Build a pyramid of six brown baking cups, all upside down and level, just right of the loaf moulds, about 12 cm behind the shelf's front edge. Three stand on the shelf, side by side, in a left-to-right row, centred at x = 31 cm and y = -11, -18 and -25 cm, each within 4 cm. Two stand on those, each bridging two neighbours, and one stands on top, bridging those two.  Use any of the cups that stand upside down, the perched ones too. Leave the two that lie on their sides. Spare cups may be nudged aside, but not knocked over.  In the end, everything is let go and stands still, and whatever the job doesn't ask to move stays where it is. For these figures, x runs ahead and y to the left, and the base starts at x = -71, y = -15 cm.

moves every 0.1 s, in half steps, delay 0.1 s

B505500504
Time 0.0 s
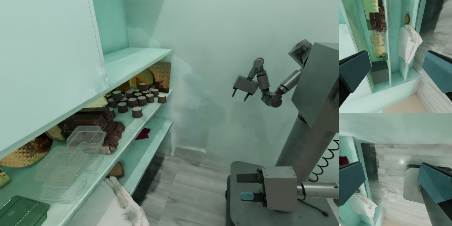C531 R631637540476597511592526471082e664620504 L561629344409532527532595492082e669608278 E500530

L500494506 B510500507
L500492506 B515500509
L499496503 B518500510
L499496503 B519500511
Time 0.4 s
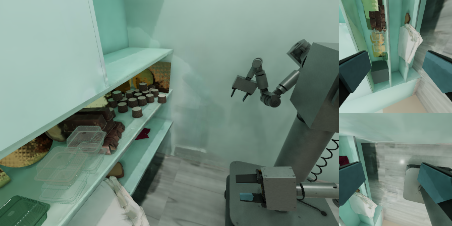C531 R628637540476597510592526472082e662620504 L560629344409532526532595492082e669608278 E500530

L499496504 B519500511
L499496504 B519500511
L499496504 B519500511
L499496502 B519500511
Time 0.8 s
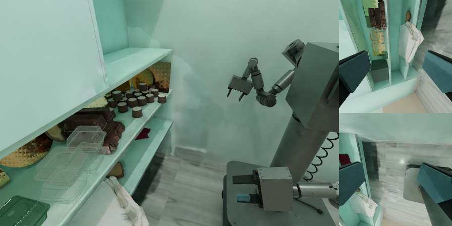C531 R621637541476597510593526474082e656620506 L557629343409532524532595493082e667608279 E500530

L499496502 B519500511
L499496504 B519500511
L499496504 B519500511
L499496504 B519500511
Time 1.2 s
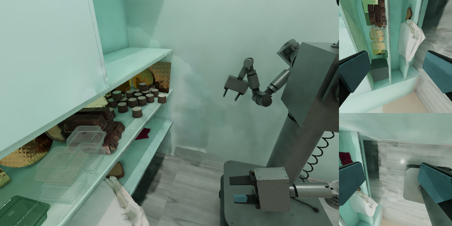C531 R614637541476597509594526476082e649620507 L554629342408532522532595494082e665608281 E500530

L501496502 B520500511
L500494502 B520500511
L499498502 B520500511
B519501511
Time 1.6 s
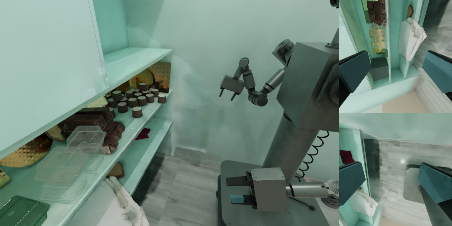C531 R606637541476597509594526478082e643620508 L551629341408532520532595494082e664608282 E500530

B519501511
L500496502 B519501511
B519501511
B519501511
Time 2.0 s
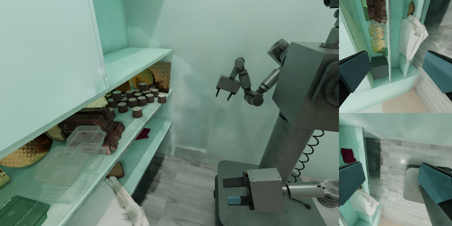C531 R600637541476597508594526480082e637620508 L548628340407532519532595495082e662608283 E500530

B519501511
B519501511
B519500511
B520500511
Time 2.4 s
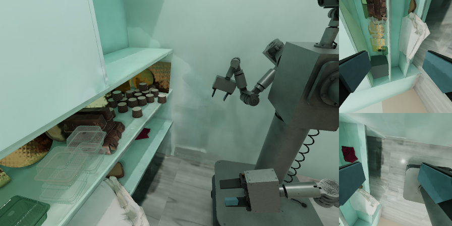C531 R592637541475597508595526482082e629620509 L545628339407532516532595496082e660608285 E500530

B520500511
B520501511
B519501511
B519501511
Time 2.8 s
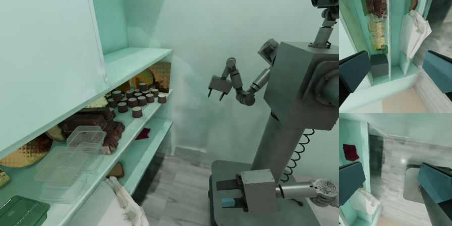C531 R585637541475597507595526484082e623620510 L542628337406532514532595496082e658608286 E500530

B519501511
B519501511
B520501511
B520501511
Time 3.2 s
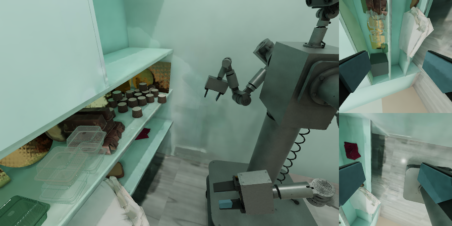C531 R577637540475597507596526486082e616620510 L539628336406532512532595497082e657608287 E500530

B520500512
B519500511
B519500511
B519501511
